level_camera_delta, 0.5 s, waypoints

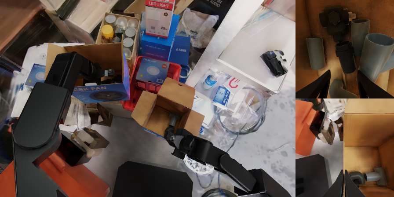R 74 670 27, -62 73 29, 42 -1 91, 2. L -232 704 294, 14 99 10, 2 9 -100, 43. Camera 976, 0 96 28, 100 0 0

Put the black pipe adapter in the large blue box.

R500500500500500500498 L503307508536494516501
